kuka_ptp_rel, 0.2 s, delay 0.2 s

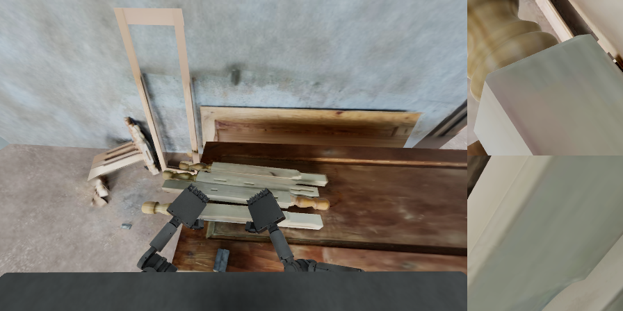R joints 111 -101 -3 22 -84 -59 -65, 365 -147 60, 9 -41 -91, -89 38 -26, 52, tips -106 -35 153, -140 -108 148, -109 -120 148, -52 -80 42, -35 -101 42. L joints -77 -103 -86 55 -144 -41 20, 392 206 63, 19 37 -91, 96 14 25, 54, tips -109 43 150, -136 119 144, -104 127 144, -47 84 40, -29 104 41. Torso joints 19. Base. Camera 38 -1 846, 69 0 -72, 0 -100 0

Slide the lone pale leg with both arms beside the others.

R: PTP_REL {A1 0.09, A2 0.00, A3 0.00, A4 -0.10, A5 0.02, A6 0.01, A7 0.10}
R: GRIP(43.4)
L: PTP_REL {A1 -0.37, A2 -0.05, A3 -0.01, A4 -0.37, A5 -0.02, A6 -0.02, A7 0.15}
L: GRIP(44.0)
SET_base({forward 0.1, left 0.0, turn_left -0.05})
